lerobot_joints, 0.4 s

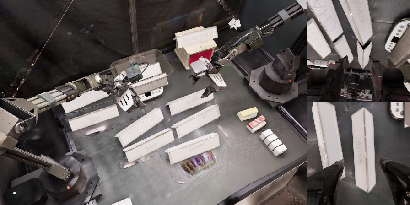R joints -15 -8 43 6 28 -17, 89 -122 98, 6 46 -89, 100 -6 4, 64. L joints 33 -12 44 -45 36 65, 115 124 141, -15 -62 -77, 99 -8 -12, 35. Camera -388 331 928, 50 -26 -82, -46 -89 0
{"right_j1.pos": -15.2, "right_j2.pos": -8.2, "right_j3.pos": 43.2, "right_j4.pos": 5.9, "right_j5.pos": 27.9, "right_j6.pos": -16.8, "right_grip.pos": 100, "left_j1.pos": 32.7, "left_j2.pos": -12.1, "left_j3.pos": 44.3, "left_j4.pos": -45.5, "left_j5.pos": 35.8, "left_j6.pos": 65.0, "left_grip.pos": 55}

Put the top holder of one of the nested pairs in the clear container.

{"right_j1.pos": -17.4, "right_j2.pos": -0.4, "right_j3.pos": 36.5, "right_j4.pos": 7.9, "right_j5.pos": 33.5, "right_j6.pos": -19.6, "right_grip.pos": 100, "left_j1.pos": 40.8, "left_j2.pos": -8.4, "left_j3.pos": 39.7, "left_j4.pos": -53.8, "left_j5.pos": 35.9, "left_j6.pos": 81.0, "left_grip.pos": 53}
